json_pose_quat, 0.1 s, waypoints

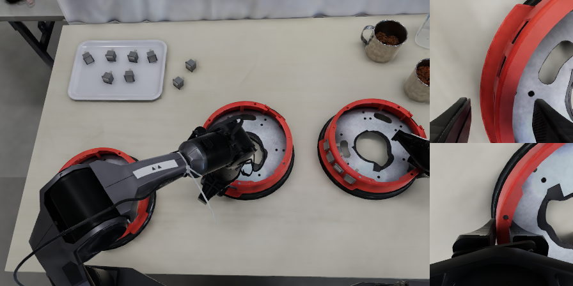R 282 -376 55, -3 -1 -100, 63 77 -3, 14. L 241 53 77, 4 14 -99, 86 -50 -3, 49. Camera 0 1 853, 38 8 -92, 6 -100 -7
{"right": {"position": [0.282, -0.376, 0.055], "rotation": [0.014, -0.337, -0.941, 0.009], "gripper": 0.014}, "left": {"position": [0.241, 0.053, 0.077], "rotation": [0.050, -0.866, -0.495, -0.052], "gripper": 0.049}}

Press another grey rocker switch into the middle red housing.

{"right": {"position": [0.282, -0.375, 0.058], "rotation": [0.014, -0.337, -0.941, 0.003]}, "left": {"position": [0.255, 0.050, 0.106], "rotation": [0.031, -0.890, -0.453, -0.043], "gripper": 0.050}}
